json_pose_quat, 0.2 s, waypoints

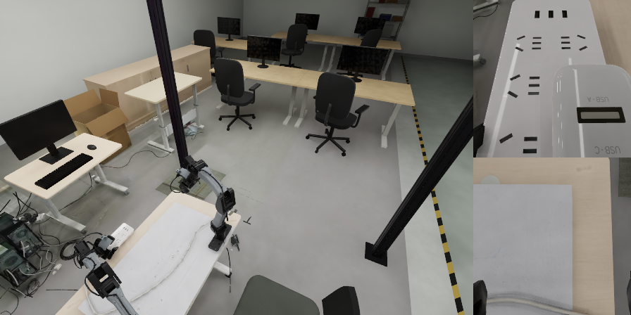R 258 -373 299, 49 1 -87, 2 -100 0, 98. L 576 42 28, 22 -81 -54, -94 -3 -34, 85. Camera -471 411 1338, 35 -70 -62, -90 -44 0
{"right": {"position": [0.258, -0.373, 0.299], "rotation": [0.003, -0.968, -0.010, -0.252], "gripper": 0.098}, "left": {"position": [0.576, 0.042, 0.028], "rotation": [0.206, 0.573, -0.666, 0.432], "gripper": 0.085}}

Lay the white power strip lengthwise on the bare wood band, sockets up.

{"right": {"rotation": [0.003, -0.968, -0.010, -0.251]}, "left": {"position": [0.592, 0.003, 0.069], "rotation": [0.196, 0.513, -0.680, 0.486], "gripper": 0.045}}
